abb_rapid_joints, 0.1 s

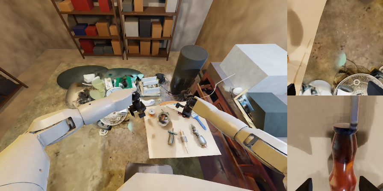R joints -35 -40 63 66 5 -44 54, 568 -299 44, -2 2 -100, 89 -46 -3, 48. L joints 47 39 -76 -87 -22 -16 77, 501 114 163, -21 -12 -97, -49 87 0, 74. Torso joints -205. Base. Camera 158 61 907, 57 2 -82, 4 -100 0
T_ROB_R: MoveAbsJ [-35.3,-39.9,62.8,65.6,4.8,-43.8,53.6], vmax, fine, tool0;
T_ROB_R: g_MoveTo 47.7;
T_ROB_L: MoveAbsJ [47.2,39.1,-76.2,-86.7,-22.1,-15.9,77.2], vmax, fine, tool0;
T_ROB_L: g_MoveTo 74.0;
Set_torso [-205.0];
Set_base [0.0,0.0,0.0];

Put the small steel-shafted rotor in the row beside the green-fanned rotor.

T_ROB_R: MoveAbsJ [-36.7,-40.6,60.9,66.9,1.8,-46.3,57.8], vmax, fine, tool0;
T_ROB_R: g_MoveTo 48.3;
T_ROB_L: g_MoveTo 75.8;
